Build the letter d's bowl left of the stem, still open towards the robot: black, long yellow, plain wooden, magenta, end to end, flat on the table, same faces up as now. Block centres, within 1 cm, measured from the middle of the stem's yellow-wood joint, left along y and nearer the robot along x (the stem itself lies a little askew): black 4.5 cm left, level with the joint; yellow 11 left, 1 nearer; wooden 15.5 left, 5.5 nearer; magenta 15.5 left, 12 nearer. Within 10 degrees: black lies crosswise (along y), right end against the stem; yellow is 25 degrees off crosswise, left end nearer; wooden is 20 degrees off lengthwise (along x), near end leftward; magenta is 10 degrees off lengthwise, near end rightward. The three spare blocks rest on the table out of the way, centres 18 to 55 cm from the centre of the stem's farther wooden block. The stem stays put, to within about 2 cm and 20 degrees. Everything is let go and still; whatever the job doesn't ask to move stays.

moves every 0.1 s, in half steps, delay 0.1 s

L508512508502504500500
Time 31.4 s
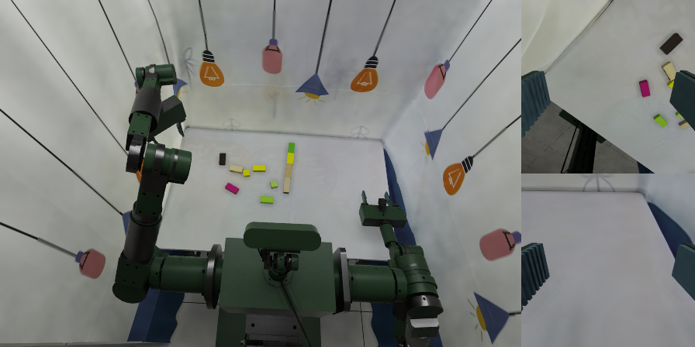C561 R619785383506538593600500494086e624800244 L423718404500600498576501565086e445623330

R502506500 L521526511502510502500
R502506500 L537554524504520504460
R500504500 L552578537506528504460e504516532
R500504502 L563596542506532506473e502522542
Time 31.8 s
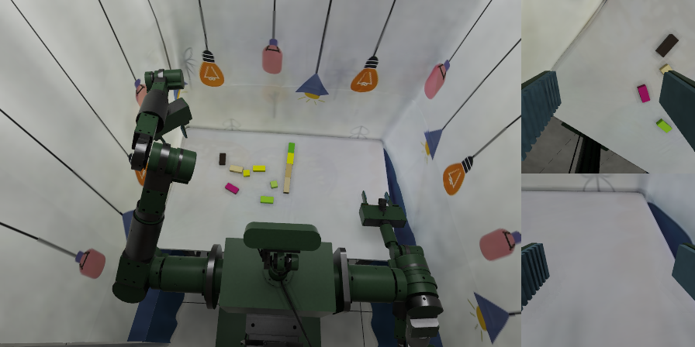C561 R619785383506538592600500494086e624800244 L430728410498600503584500554051e448625333

R502504502 L563604544508536506492
L565612544508536504500
L565616544508534504500
L565622542508534502500e510550568
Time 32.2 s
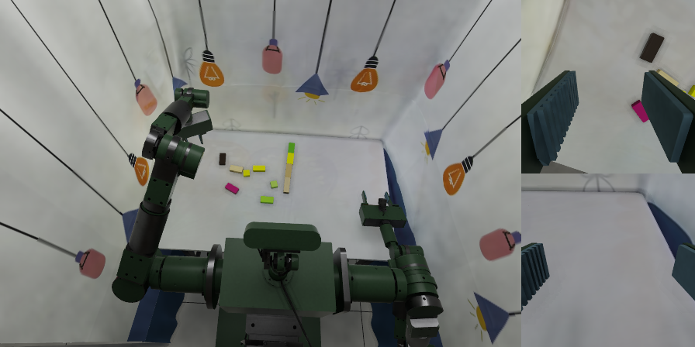C561 R619785383506538592600500494086e624800244 L442750421496599512595500531045e450632344

L565628542508536502500e504556572
L560626541508534502500
L560626537508532500500
L545594523504522500500
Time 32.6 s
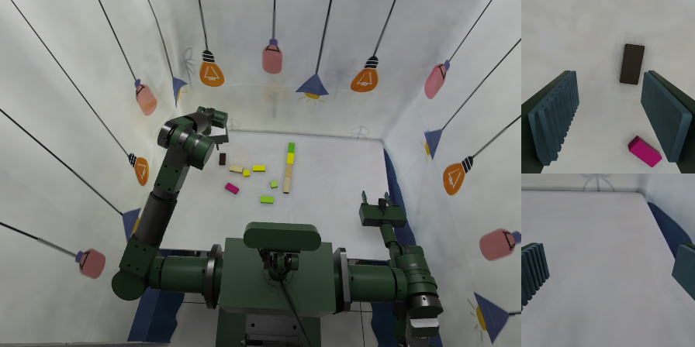C561 R619785383506538592600500494086e624800244 L453775431499598520600500506044e453643356

L529562510502514500500
L514530501500506500500e491514519
L508512494e486502509
L506504494
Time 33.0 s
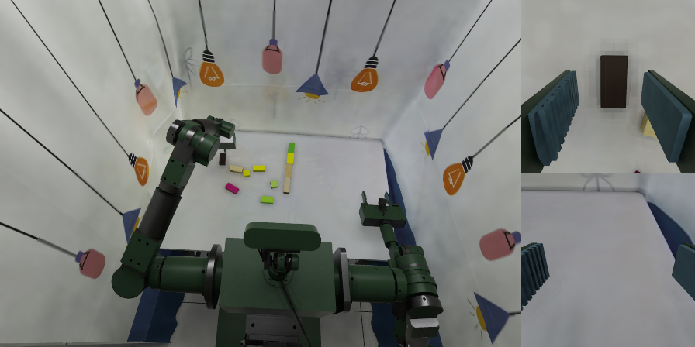C561 R619785383506538592600500494086e624800244 L457782434500598522600500500044e454650362

L506504496
L504504496
L504504494
L504504496
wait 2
L504514498
L506526496
L506540496500502500500
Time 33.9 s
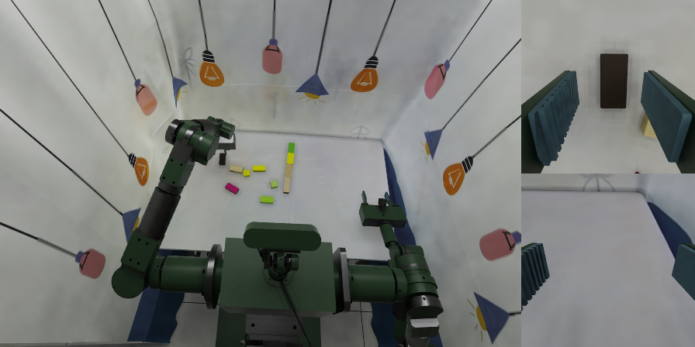C561 R619785383506538592600500494086e624800244 L458785433500598521600500500044e454651363

L506550496
L504548496e493528524
L502542498e489524523
L500530498
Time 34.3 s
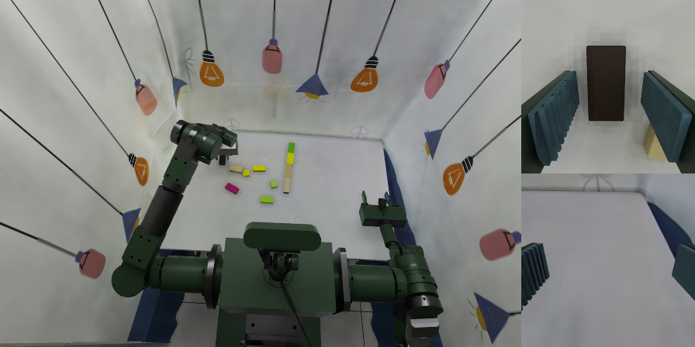C561 R619785383506538592600500494086e624800244 L459794432500598522600500499044e455656367

L500520498
L500508500500500500470
L500504500500500500470
L500502500500500500485
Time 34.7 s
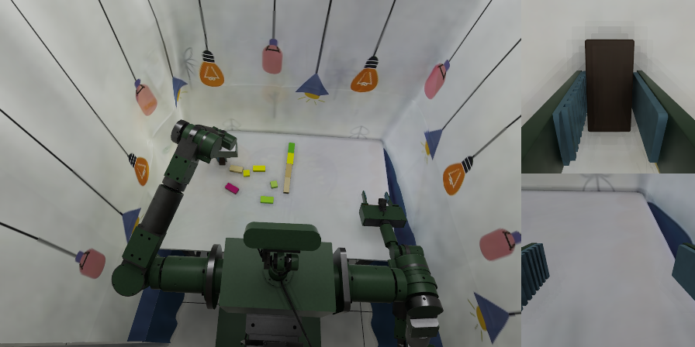C561 R619785383506538592600500494086e624800244 L458797432500598521600500499027e454658368

L500500500500500500488e488498505
L500500500500500500488e488498505
L500500500500502500488
hold
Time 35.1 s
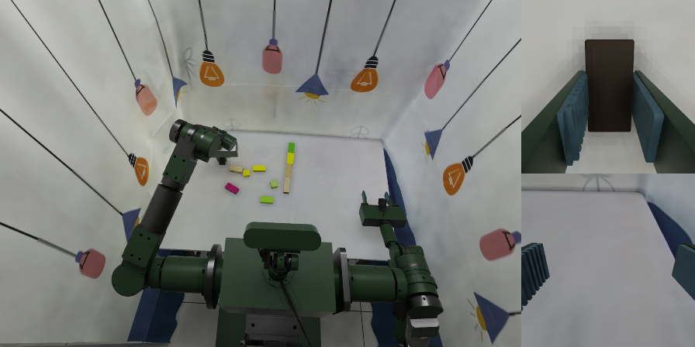C561 R619785383506538592600500494086e624800244 L458797432500598521600500499027e453658369

hold
hold
L500482500
L500464500
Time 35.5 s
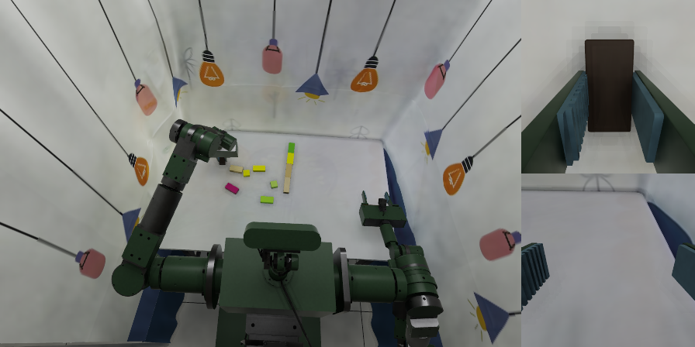C561 R619785383506538592600500494086e624800244 L459796432500598521600500499027e453657368

L508460502500506500490
L516464499500510500490
L548478495500534502490
L578490493502556502490e482498505
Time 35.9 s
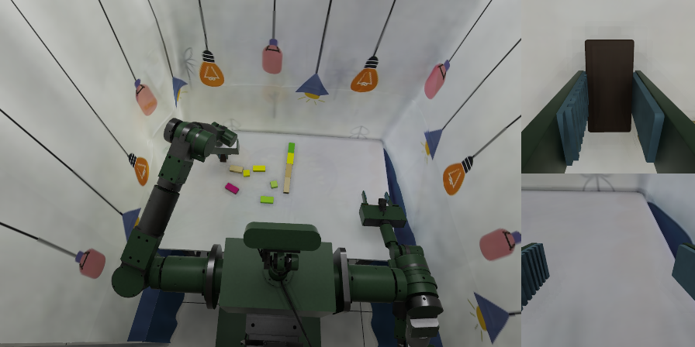C561 R619785383506538592600500494086e624800244 L463789432502598521599501486027e451653366

L602494490502572502490e481506511
L616494489502582504490
L620496489502582504490
L617500487502582502490
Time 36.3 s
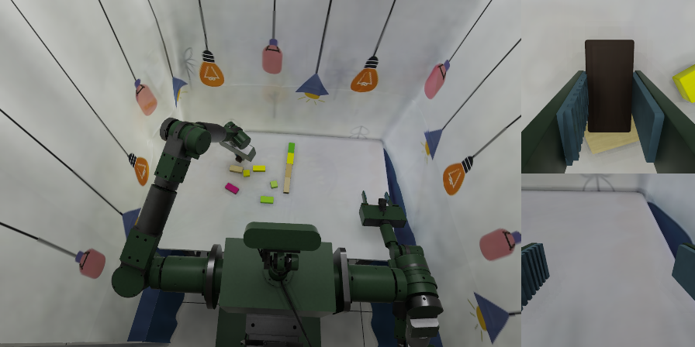C561 R619785383506538592600500494086e624800244 L486788430511598519575504434027e449656369

L617504487504582502490
L617506487504582502490
L611508485504578502490e504562534
L605510486504574500490
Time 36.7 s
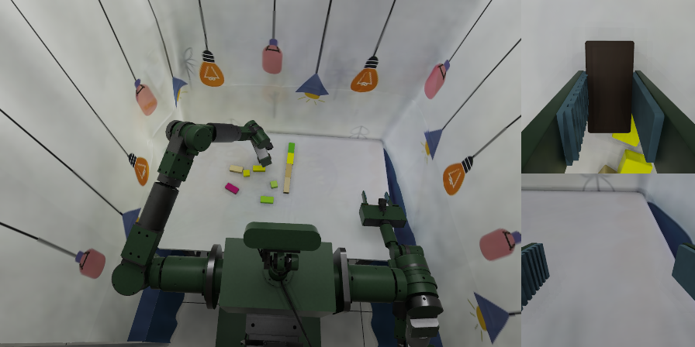C561 R619785383506538592600500494086e624800244 L508789428518597513529507405027e450664373

L576508492502552500490
L546506495500530500490
L522502497500514500490
L506502500
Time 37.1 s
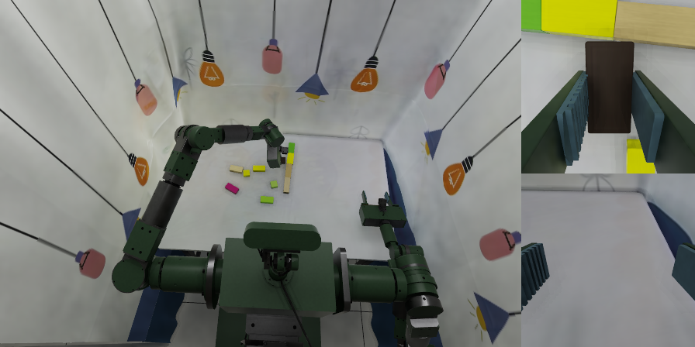C561 R619785383506538592600500494086e624800244 L523790427522597507495509400027e452674378

hold
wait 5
L496510500
L494520500
L496526500
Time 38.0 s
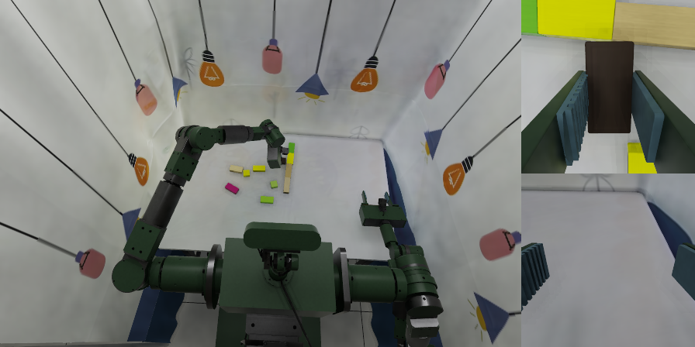C561 R619785383506538592600500494086e624800244 L522792427521597507495509401027e452675378

L500528500
L504520498
L508512496
L506506498502500500514
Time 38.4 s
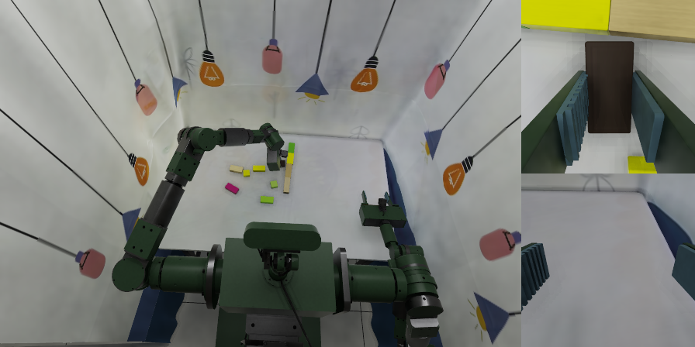C561 R619785383506538592600500494086e624800244 L522796426521597507495508400027e453678379

L502502498500500500513
L500500500500500500506
hold
hold
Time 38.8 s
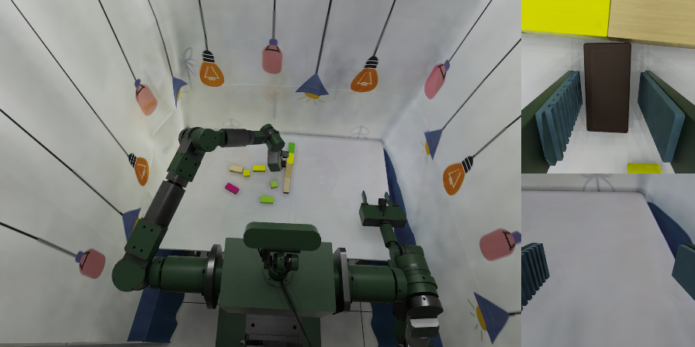C561 R619785383506538592600500494086e624800244 L523796426521597508495509401040e453677378

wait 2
L500482500
L500464500
L498460494500498502500
L495464486498496504500
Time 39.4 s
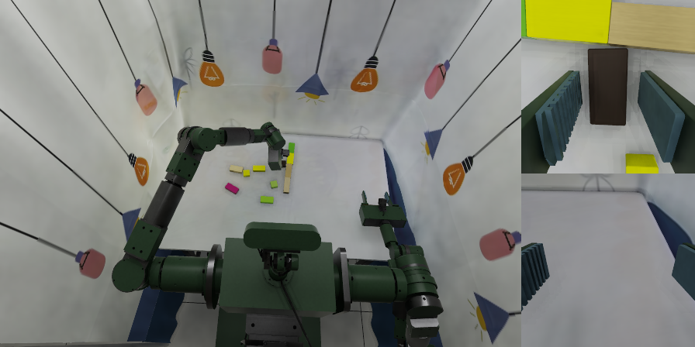C561 R619785383506538592600500494086e624800244 L523792426521597508495509401040e453675377

L487478455495488510500
L480490425493480518500
L475502407491478523500
L472508401489476523500
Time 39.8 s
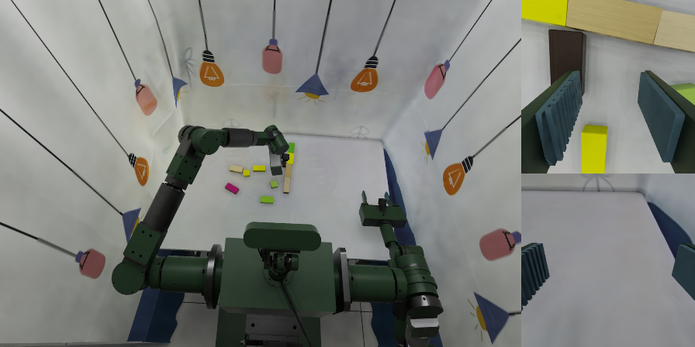C561 R619785383506538592600500494086e624800244 L519789412509599504509504400040e458666371

L480508427493482516500
L487506455497490510500
L495504480498496504500e496502504
L500502496e489506511
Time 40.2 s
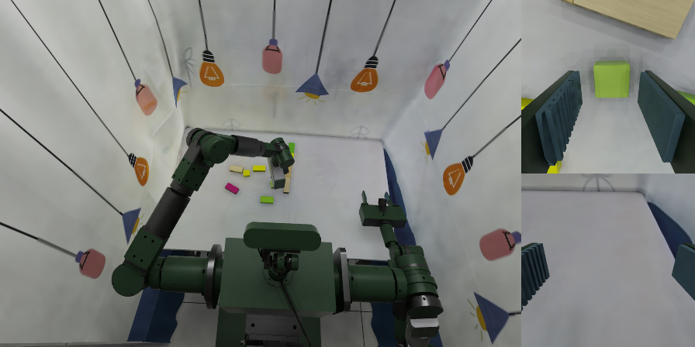C561 R619785383506538592600500494086e624800244 L516790400500600501517501402040e463663366

hold
hold
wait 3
L498508500
L498518498498498500500
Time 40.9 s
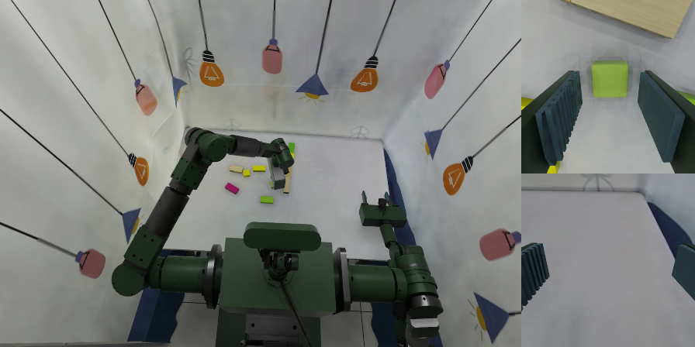C561 R619785383506538592600500494086e624800244 L516791400500600501517501402040e462664367

L498526498
L500530500
L500524500e491522519
L500516498e487518519
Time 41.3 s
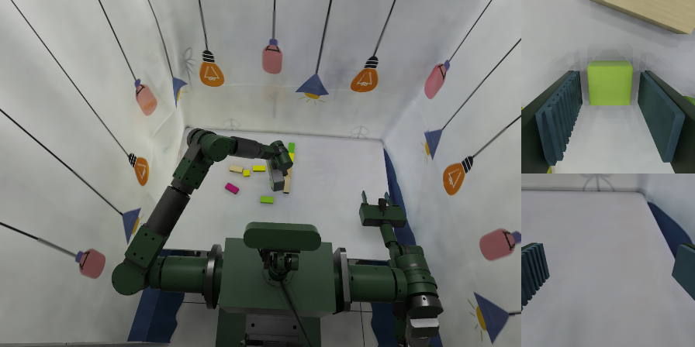C561 R619785383506538592600500494086e624800244 L516796400500600500518500402040e462667369

L498508500500500500475
L498504500500500500475
L500502500500500500488
L500500500500500500488
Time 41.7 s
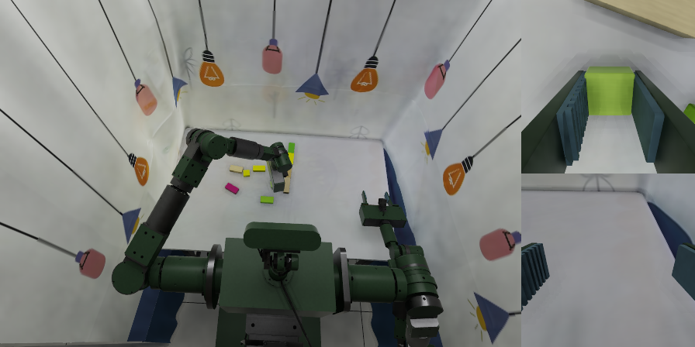C561 R619785383506538592600500494086e624800244 L516797400500600500518500402027e461668370

L500500498500500500488
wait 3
L500482500
L500464500
L496460496
L491464490
L472476468
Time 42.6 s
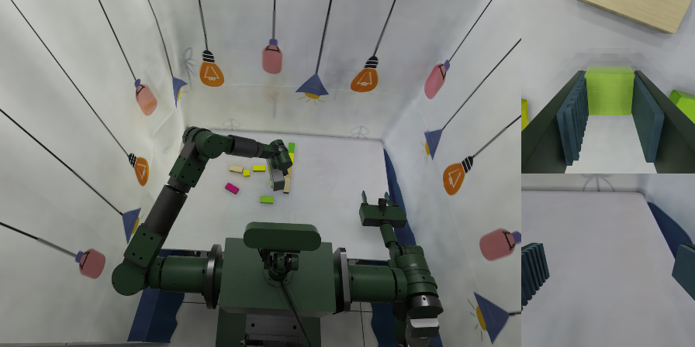C561 R619785383506538592600500494086e624800244 L515790399500600500518500402027e458663369

L453486447e463454488
L438494432e461448482
L431496422
L431500424
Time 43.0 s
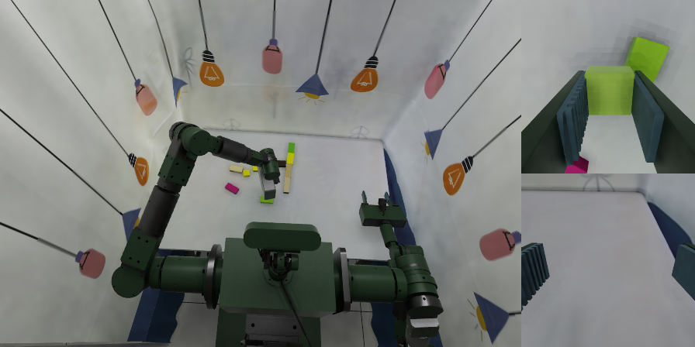C561 R619785383506538592600500494086e624800244 L502789384500600499518499402027e453654365

L436504428
L453512449
L470518470e494498502
L487528487e497518518
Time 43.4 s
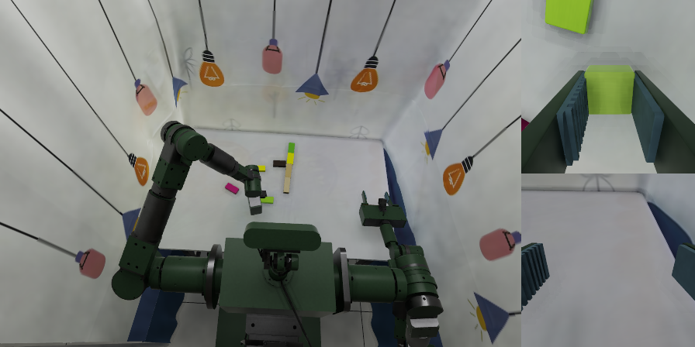C561 R619785383506538592600500494086e624800244 L493791373500600500519500402027e452647360

L498536496
L500528498
L500516498
L500506500500500500514e487512517
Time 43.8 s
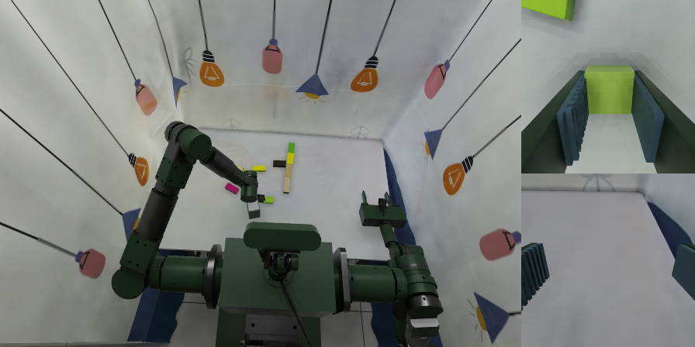C561 R619785383506538592600500494086e624800244 L492797372500600500518500402027e453651362

L500502500500500500513e479512519
L502502500500500498506
hold
hold
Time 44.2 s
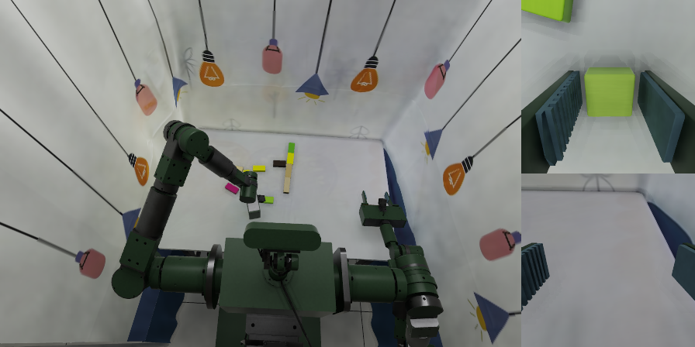C561 R619785383506538592600500494086e624800244 L492797372500600500518500402040e451652364

hold
L500482500
L500464500
L508460508500504500500
L517464513500508500500
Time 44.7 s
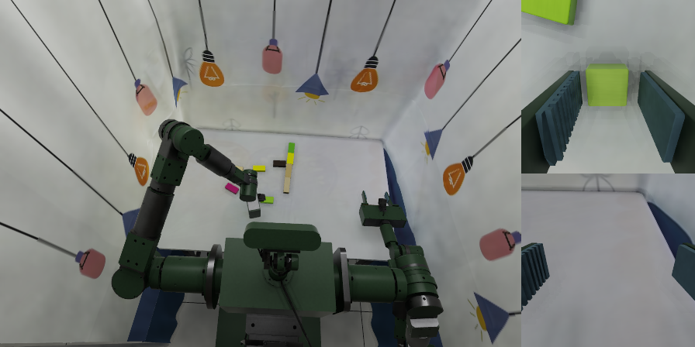C561 R619785383506538592600500494086e624800244 L492793372500600500518500402040e449651364

L548480531502524500500
L577494550502538500500e504556542
L568506540500530500500e508558540
L546512525498520500500
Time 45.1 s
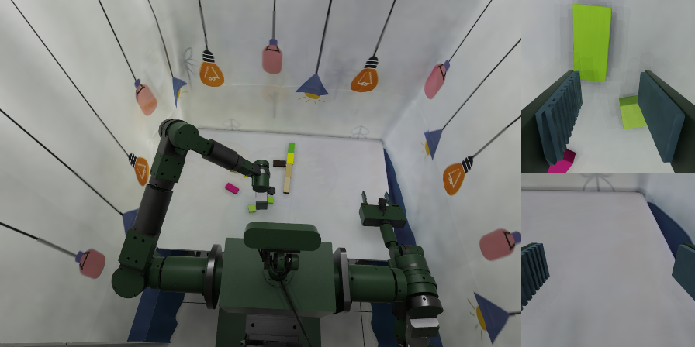C561 R619785383506538592600500494086e624800244 L505789381500600501497501400040e448656369

L523508513498512500500
L506502502
hold
hold
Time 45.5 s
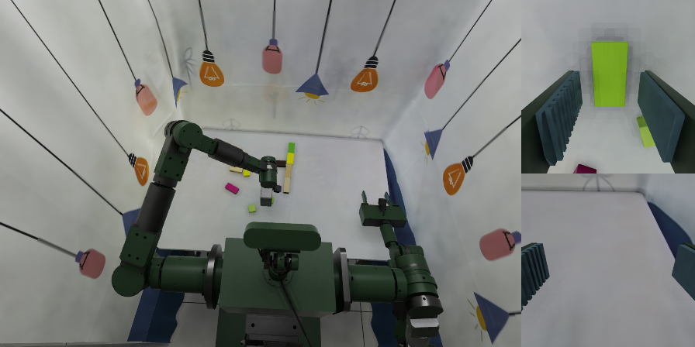C561 R619785383506538592600500494086e624800244 L508790383500600500491500400040e449661371

hold
L500510500
L500520500
L500528500
L500530500
L500524500
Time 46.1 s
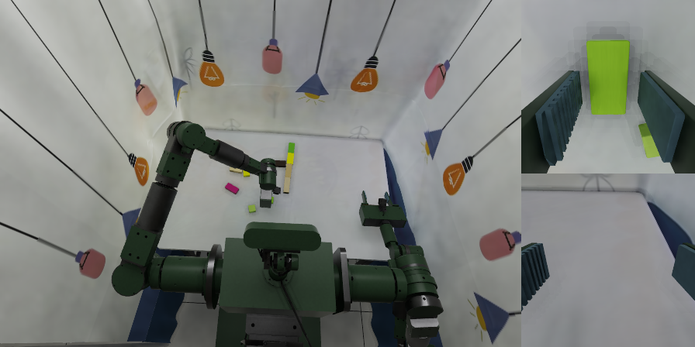C561 R619785383506538592600500494086e624800244 L507795382500600500491500400040e450663372

L500516500
L500508500500500500474
L500502498500500500474
L500500500500500500487e506494494
